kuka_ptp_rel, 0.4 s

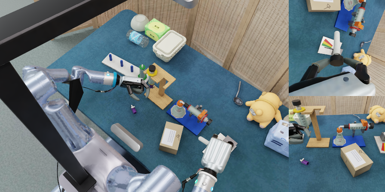R joints -3 -75 17 -115 -100 70 -43, 327 -259 219, 51 15 -85, 79 31 53, 29, tips 3 73 131, 5 125 138, -7 87 84, -25 86 81, -44 91 80. L joints -10 -100 -56 -69 9 -36 57, 339 116 138, -34 -93 -14, 94 -33 -13, 32, tips -1 66 136, 1 122 144, 11 83 87, 29 84 82, 48 90 80. Camera -112 -302 1196, 38 34 -86, 67 -74 0

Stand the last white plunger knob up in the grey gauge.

R: PTP_REL {A1 6.41, A2 4.16, A3 4.38, A4 0.48, A5 8.36, A6 -6.89, A7 -3.73}
R: GRIP(0.0)
L: PTP_REL {A1 0.29, A2 3.31, A3 -2.81, A4 2.79, A5 0.72, A6 -1.57, A7 2.36}
L: GRIP(39.7)
L: SET_thumb({thumb_x 0.0, thumb_y -0.9, thumb_z 0.2})
